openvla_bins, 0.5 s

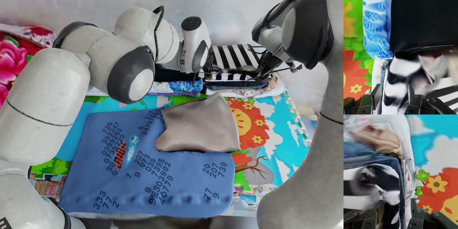R 396 -175 1017, -17 42 89, -10 89 -44, 46. L 177 -199 1042, 32 28 91, -11 -94 33, 47. Camera 772, 1 -68 -74

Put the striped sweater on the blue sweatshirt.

128 127 128 129 128 129 1 128 127 128 129 128 129 0
